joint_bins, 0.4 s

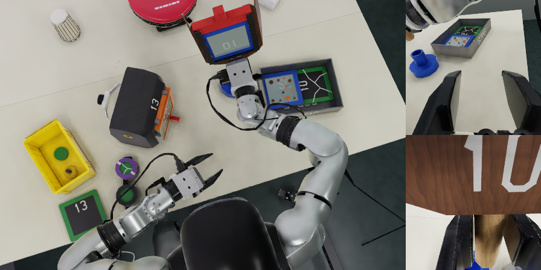R joints -68 -55 82 8 79 -9 -48, 442 -169 151, 98 -10 -16, -6 -97 24, 22. L joints -31 58 -59 -39 -34 9 0, 198 -40 137, 31 -93 -21, -95 -27 -18, 40. Camera 81 20 955, 23 -7 -97, -28 -96 0

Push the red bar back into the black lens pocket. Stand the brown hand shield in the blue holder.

137 118 99 125 162 144 158 0 128 128 127 129 129 127 129 126
